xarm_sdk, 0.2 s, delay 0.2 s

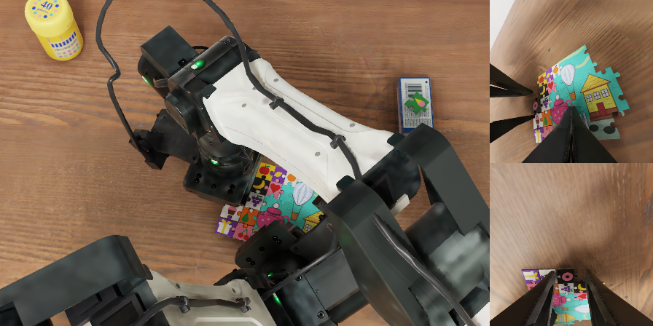R 336 80 19, 0 1 -100, 96 -29 0, 35. L 280 11 15, 74 4 -67, -45 -70 -55, 0. Camera 5 1 850, 39 7 -92, 6 -100 -5
right.set_servo_cartesian([335.9, 79.8, 18.6, -180.0, -0.7, 72.9])
right.set_gripper_position(329)
left.set_servo_cartesian([280.4, 11.5, 14.9, -140.6, -30.3, -55.3])
left.set_gripper_position(0)

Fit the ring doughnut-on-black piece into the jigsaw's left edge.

right.set_servo_cartesian([338.1, 79.6, 30.0, -181.5, -2.1, 73.0])
right.set_gripper_position(330)
left.set_servo_cartesian([265.6, 17.2, -9.5, -145.0, -26.1, -55.2])
